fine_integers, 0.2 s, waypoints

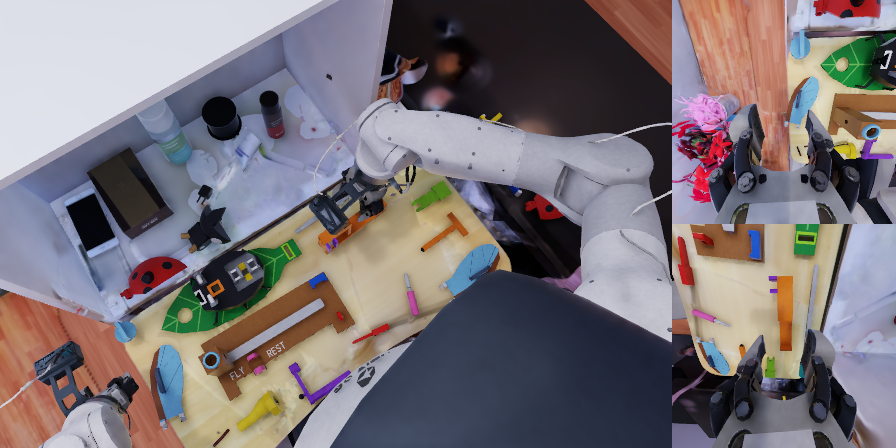R 404 -191 125, -1 28 -96, 100 5 0, 51. L 365 351 142, 42 0 -91, 0 -100 0, 59. Camera 131 39 1150, 25 -17 -95, -57 -82 0
40379,-19093,12535,-20200,-21202,-2894,5128,36519,35148,14184,30668,35,6791,5932

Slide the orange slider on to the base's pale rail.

40507,-18532,12079,-20132,-21321,-2790,5150,36514,35152,14163,30665,31,6795,6038
